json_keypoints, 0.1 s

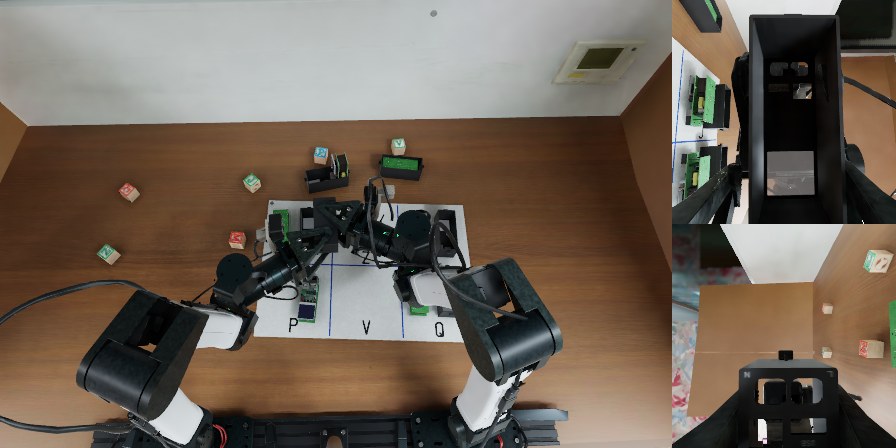R 382 6 179, 47 88 0, -1 0 -100, 40. L 325 5 177, 51 -86 1, 0 1 100, 55. Camera -6 -3 899, 45 -2 -89, -3 -100 0
{"right": {"points": [325.5, -100.2, 179.6, 382.2, 5.7, 209.3, 381.8, 5.7, 149.1]}, "left": {"points": [263.1, 108.1, 175.7, 324.7, 5.6, 214.8, 324.6, 4.5, 139.6]}}

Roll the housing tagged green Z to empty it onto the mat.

{"right": {"points": [325.8, -100.3, 179.5, 382.8, 5.5, 201.9, 382.3, 5.4, 155.4]}, "left": {"points": [262.1, 108.2, 174.7, 323.6, 5.3, 198.2, 323.6, 5.0, 152.4]}}
